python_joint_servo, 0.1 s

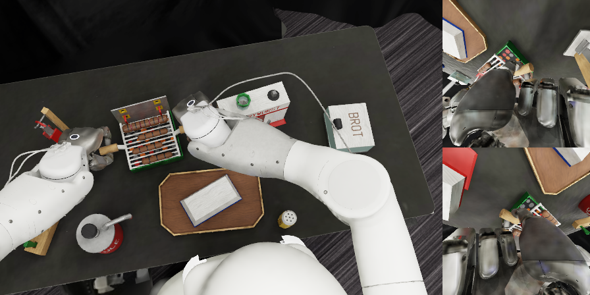R joints 86 -1 -27 58 -74 16 -30, 542 98 98, 0 0 -100, -98 -19 0, 17, tips -38 -89 197, -37 -112 198, -17 -80 100, 3 -81 93, 21 -87 83. L joints 96 -55 -45 88 -71 -9 -17, 502 303 100, 4 -17 -99, 98 20 1, 17, tips -32 90 195, -32 115 196, -12 80 100, 8 81 93, 26 87 83. Camera 179 44 1070, 30 -3 -95, -9 -100 0
right.servo_j([1.496, -0.009, -0.465, 1.020, -1.300, 0.287, -0.518])
right.gripper.move(0.017)
right.move_thumb(-0.038, -0.089, 0.197)
right.move_index(-0.037, -0.112, 0.198)
right.move_middle(-0.017, -0.080, 0.100)
right.move_ring(0.003, -0.081, 0.093)
right.move_little(0.021, -0.087, 0.083)
left.servo_j([1.675, -0.958, -0.777, 1.537, -1.242, -0.153, -0.291])
left.gripper.move(0.017)
left.move_thumb(-0.032, 0.090, 0.195)
left.move_index(-0.032, 0.115, 0.196)
left.move_middle(-0.012, 0.080, 0.100)
left.move_ring(0.008, 0.081, 0.093)
left.move_little(0.026, 0.087, 0.083)

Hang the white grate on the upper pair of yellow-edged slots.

right.servo_j([1.511, -0.018, -0.458, 1.038, -1.294, 0.293, -0.522])
right.gripper.move(0.000)
right.move_thumb(-0.039, -0.088, 0.197)
left.servo_j([1.693, -0.968, -0.778, 1.552, -1.244, -0.139, -0.296])
left.gripper.move(0.000)
left.move_thumb(-0.032, 0.089, 0.195)
left.move_index(-0.032, 0.116, 0.196)
